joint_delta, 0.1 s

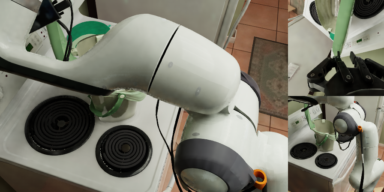R joints 30 12 20 -69 -42 93 37, 568 364 448, 58 -25 -78, -4 94 -33, 36. Camera -76 288 911, 56 -18 -81, -29 -96 2

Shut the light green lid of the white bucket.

R478459492406523558518499
